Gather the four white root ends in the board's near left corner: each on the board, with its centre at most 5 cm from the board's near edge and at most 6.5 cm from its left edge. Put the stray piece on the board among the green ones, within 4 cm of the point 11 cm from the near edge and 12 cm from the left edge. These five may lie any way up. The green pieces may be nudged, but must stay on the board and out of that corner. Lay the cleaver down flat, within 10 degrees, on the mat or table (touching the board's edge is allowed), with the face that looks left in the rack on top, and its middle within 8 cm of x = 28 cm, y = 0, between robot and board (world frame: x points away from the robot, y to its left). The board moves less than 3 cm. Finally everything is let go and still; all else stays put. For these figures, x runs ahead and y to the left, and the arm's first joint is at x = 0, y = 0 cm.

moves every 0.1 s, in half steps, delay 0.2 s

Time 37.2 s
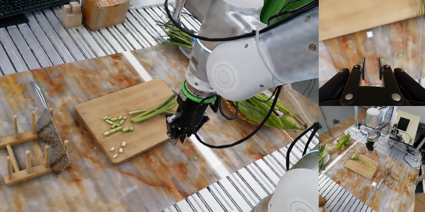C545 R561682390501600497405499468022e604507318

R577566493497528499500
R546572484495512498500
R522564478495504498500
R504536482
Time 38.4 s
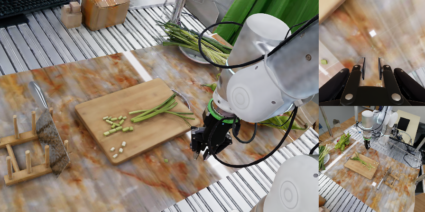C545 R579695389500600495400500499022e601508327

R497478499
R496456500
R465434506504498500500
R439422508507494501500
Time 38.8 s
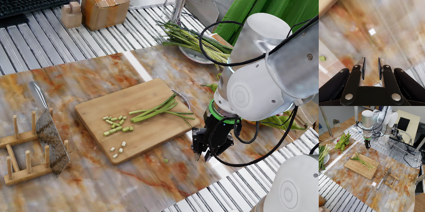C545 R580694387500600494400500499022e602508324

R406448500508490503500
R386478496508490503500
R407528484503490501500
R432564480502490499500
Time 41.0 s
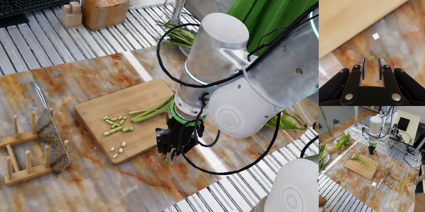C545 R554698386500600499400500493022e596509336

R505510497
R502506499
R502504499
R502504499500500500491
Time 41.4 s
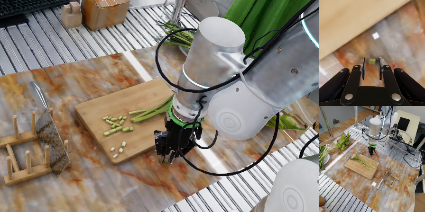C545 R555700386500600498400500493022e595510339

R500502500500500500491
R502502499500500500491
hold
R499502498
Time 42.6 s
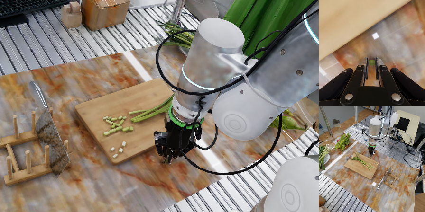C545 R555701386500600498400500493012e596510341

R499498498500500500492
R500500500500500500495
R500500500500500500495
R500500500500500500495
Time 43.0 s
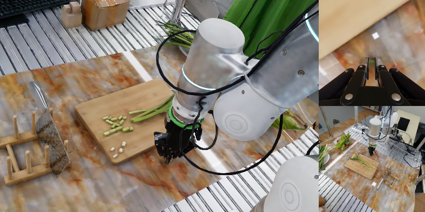C545 R555700386500600498400500493009e597510341

hold
R500476500
R500452500
R475416521
R453394539506498504491
R416412573509498504491
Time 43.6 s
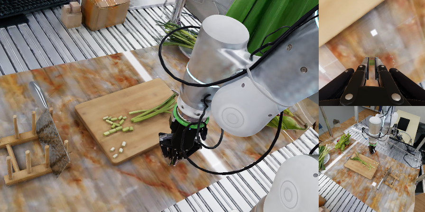C545 R558695383502600494400502494009e600509333

R394442596510498506491
R392476592504500504491
R399494584
R402510580
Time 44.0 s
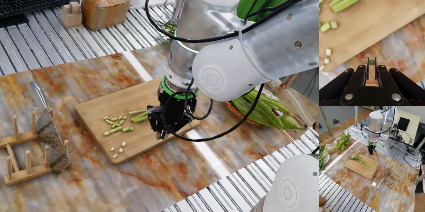C545 R542683397501600500400501494009e600509331

R403520580502500504491
R434540555
R462556532
R492550511
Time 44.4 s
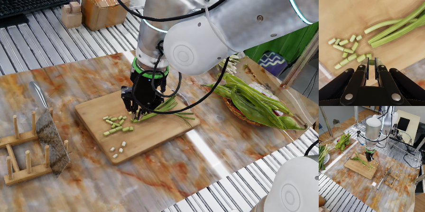C545 R526685410500600501400500493009e594512347

R503534501
R503514501
R502508499
R500504500499500498514
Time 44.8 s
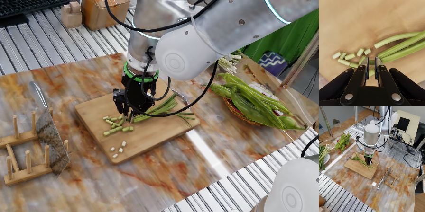C545 R524693413499600500400499494009e590516356

R500502500499500498507
R498500501500500500507
R497498504501500502495
hold
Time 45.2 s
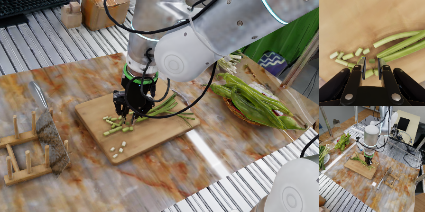C545 R524694412500600500400500493018e589516357

hold
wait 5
R496478500
R488456499
R470420504504494494500
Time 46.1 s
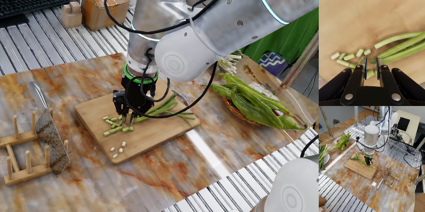C545 R524694412500600500400500494016e589516356

R456396506507488487500
R429384506511482486535
R414382503512480483535
R397398496511480481533
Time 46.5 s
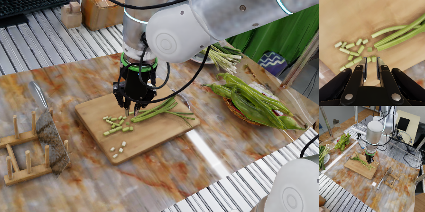C545 R522678411511599501401511488017e590513349

R382412492511480481518
R369438483508478480500
R363458477506480481500
R358480475506480481500
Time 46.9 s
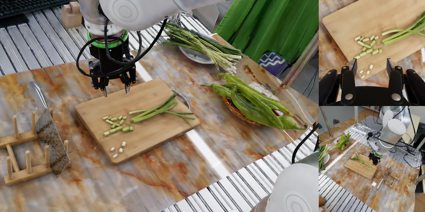C545 R506661409527596510407529477051e580515350

R360490474505480479500
R362498470505480479500
R360500471505482479500
R362506475505482479500
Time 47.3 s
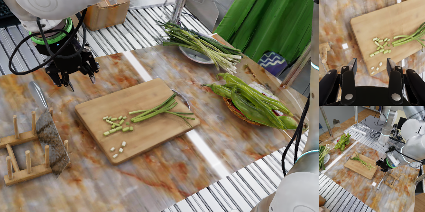C545 R486658405539590518416543467051e561523356

R360514479507482479500
R389548488505490488500
R416578497
R476574514
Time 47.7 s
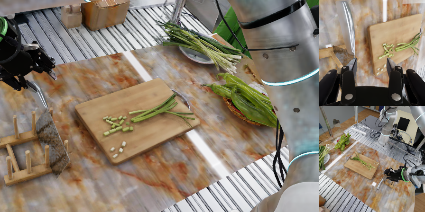C545 R460661400549582528429557459051e533540355

R510560524
R516532514
R512512505
R503502501
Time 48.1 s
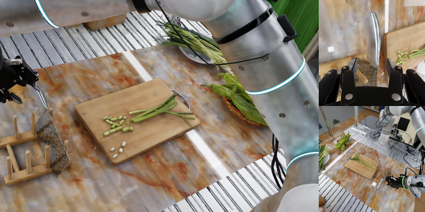C545 R457671403549582528428557459051e526548355

hold
hold
R505512502
R513522507
R525532510
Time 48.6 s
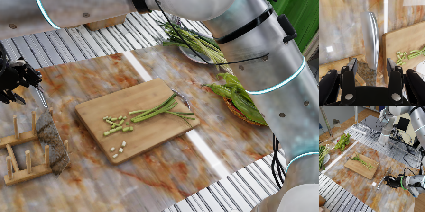C545 R458673403549582528428557460051e526548356

R530538514
R527532513
R526526512
R515516508499500498460
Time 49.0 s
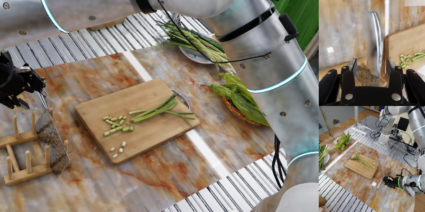C545 R462679405549582528428557459051e527548357

R509508504499500498460
R504504503500500500460
R503502501500500500471
R503502501500500500487
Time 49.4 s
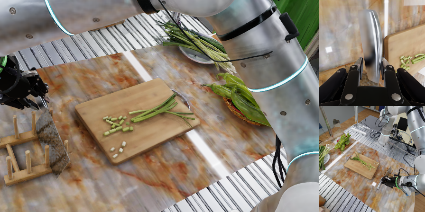C545 R463681406550582528429557459022e528548358

R502502499500500500487
R502502499500500500487
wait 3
R503486501
R503470501
R506444504
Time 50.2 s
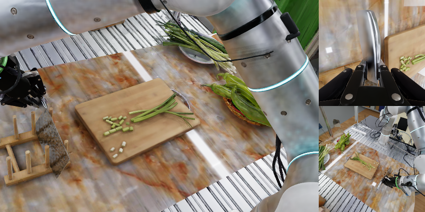C545 R464681406549582528429557459014e528547358

R505422506
R505398511
R506382513
R516398505492490506490
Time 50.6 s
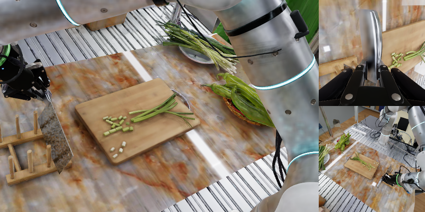C545 R467672407551581528430558459014e532543357

R523418497485480510490
R550450484479476511490
R564476472476474510490
R575494467478474509490
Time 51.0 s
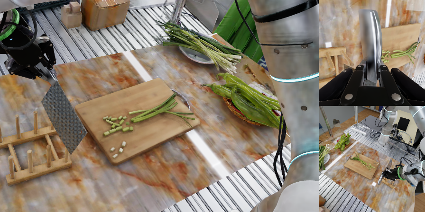C545 R469655407544586526432551448014e543532355

R574502465478474509490
R573508463477472507490
R572510466477472507490
R570514465478474509490
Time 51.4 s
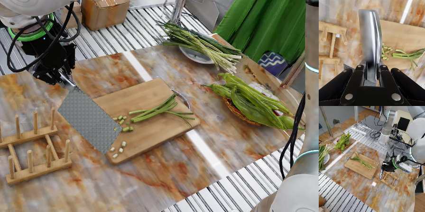C545 R482655400532593517443533425014e565520353

R568516466478474509490
R569518468477474507490
R567518469477474507490
R564518468478474509490
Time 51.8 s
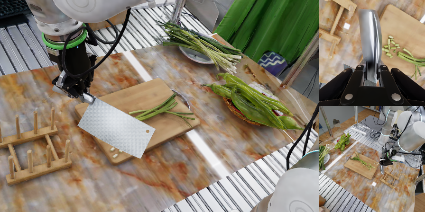C545 R492658394524597507457517411014e578515350

R564516468476476510490
R564518468478476509490
R560518472478476509490
R559522470478474509490
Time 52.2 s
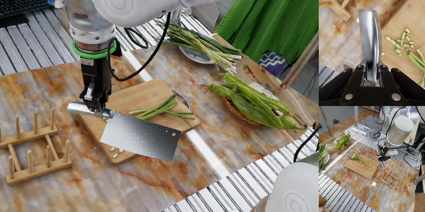C545 R504662387517598493476498403014e588512345

R557524471476476510490
R557528471475476508490
R554532473477476507490
R548538471475476508490
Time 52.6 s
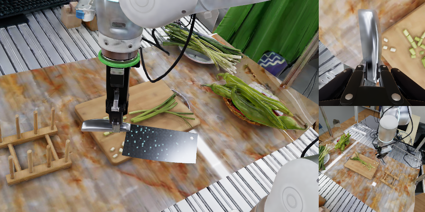C545 R515667381513597479498480402014e594511343

R549542469475474508490
R548546471473474509490
R544550471473474509490
R538554474474476506490
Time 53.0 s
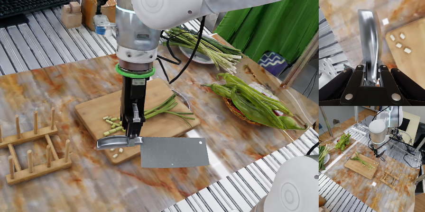C545 R525674376512593466520464409014e596513349

R537554475474476506490
R534562479482486504490
R533570481494498501490
R532562479
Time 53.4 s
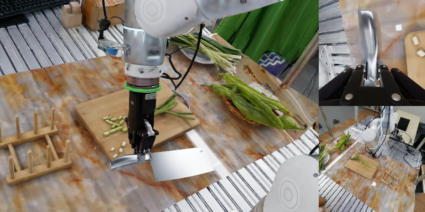C545 R532685371514587453538452421014e595518361

R530550476
R515532486
R506518495
R502510499
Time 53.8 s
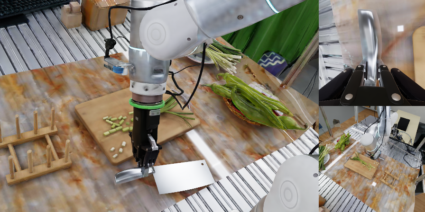C545 R537696368514587452538451422014e594521367

R500506500
hold
hold
hold
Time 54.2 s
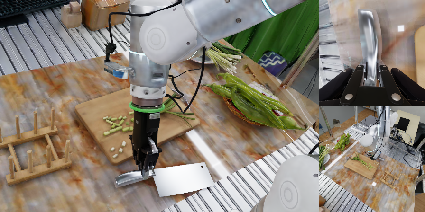C545 R538697368514587452538450422014e593522368

hold
R499500498500500500514
R500498496500500500510
R504496494500500500519
R504494494500500500509
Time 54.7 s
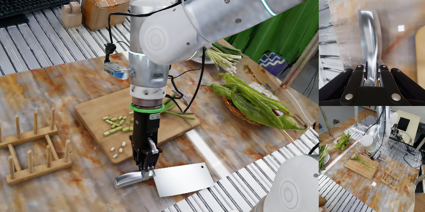C545 R538697368514587452538450422018e593522368

R499480503500500500508
R496468513
R482448531504502503500
R471430541508504503500
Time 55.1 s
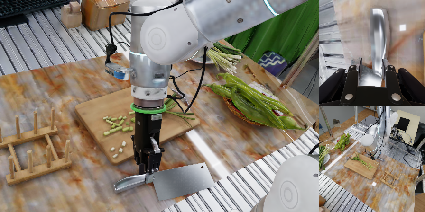C545 R539696367515586451538449423033e594521366

R453424530521508505500
R434424515531510509500
R430436481536508509500
R432452458535506507500
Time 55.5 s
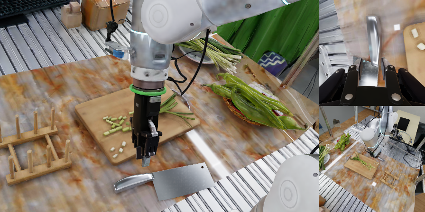C545 R533684372511590458534457416033e596516356

R436462443534506505500
R437466442533506504500
R442468446531504504500
R445470452530502505500
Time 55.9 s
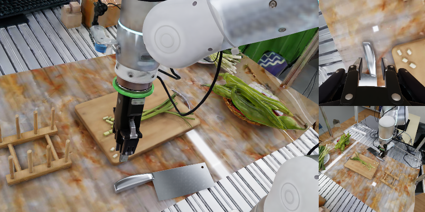C545 R516673365503598483525483405033e599508332

R459478462521500503500
R471486470516498501500
R485494483507500501500
R496498491
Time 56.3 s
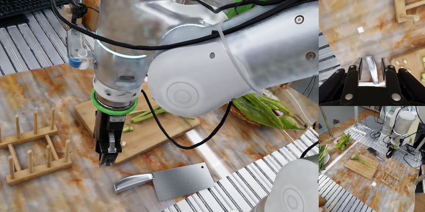C545 R507669359500600498523498403033e601507322

hold
hold
hold
hold
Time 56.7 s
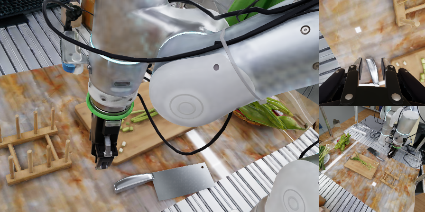C545 R506668357500600500523500403033e602507321

hold
hold
hold
hold
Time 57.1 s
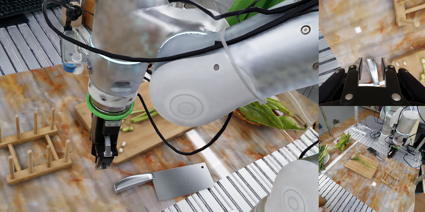C545 R506668357500600500523500403033e602507321

hold
hold
hold
hold
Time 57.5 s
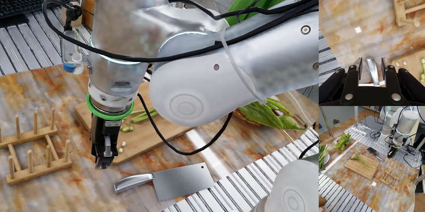C545 R506668357500600500523500403033e602507321

hold
hold
hold
hold
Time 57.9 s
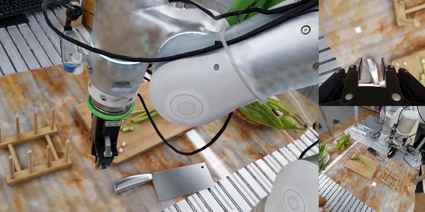C545 R506668357500600500523500403033e602507321

done
